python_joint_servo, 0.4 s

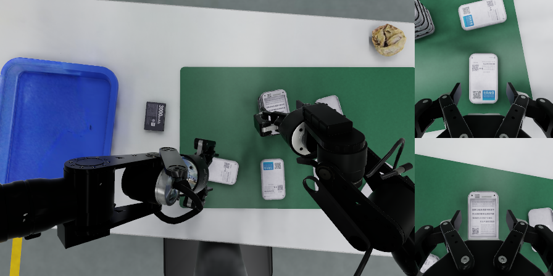R joints 26 -3 49 71 -118 47 -37, 388 -123 85, 41 10 -91, 22 -98 0, 77. L joints -62 3 23 -76 -51 28 12, 236 24 57, -5 -34 -94, -99 14 0, 77. Camera 307 31 695, 1 1 -100, 4 -100 -1
right.servo_j([0.446, -0.045, 0.852, 1.238, -2.053, 0.816, -0.644])
right.gripper.move(0.077)
left.servo_j([-1.087, 0.057, 0.401, -1.330, -0.884, 0.488, 0.205])
left.gripper.move(0.077)

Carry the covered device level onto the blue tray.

left.servo_j([-1.062, -0.015, 0.407, -1.243, -0.886, 0.487, 0.212])
